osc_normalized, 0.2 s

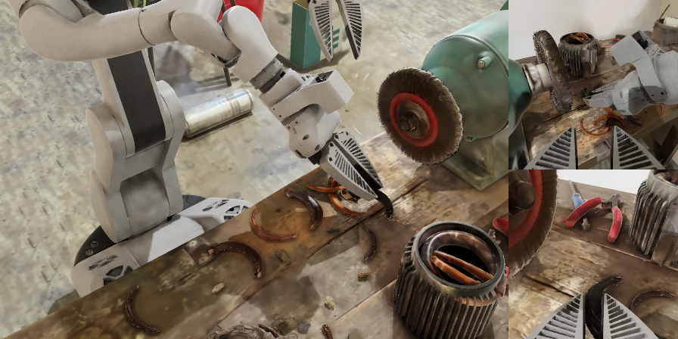R 615 89 43, 68 34 -64, 45 -89 0, 19. L 430 174 180, 74 -37 -56, -45 -89 0, 39. Base. Camera 1092 -491 770, -59 42 -69, 58 81 0

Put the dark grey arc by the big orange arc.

[-0.018, 0.084, 0.023, -0.003, -0.004, -0.008, 0.76, 0.000, 0.000, 0.000, 0.000, 0.000, 0.000, 0.33, 0.000, 0.000, 0.000]
